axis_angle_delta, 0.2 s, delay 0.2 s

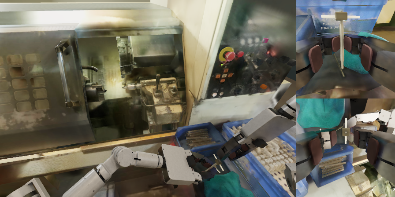R 408 -350 204, -3 44 -90, -16 89 44, 53. L 401 -315 112, 13 -90 -42, -99 -13 -3, 18. Base. Camera 58 1 797, 80 0 -60, 0 -100 0

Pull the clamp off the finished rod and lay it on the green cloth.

right position: -0.1 0.1 -0.4; rotation: 0.03 0.77 -0.63 0.3; gripper: 5.3
left position: 0.2 0.1 0.2; rotation: -0.16 -0.98 0.14 0.2; gripper: 1.8
base: 0.0 0.0 0.0
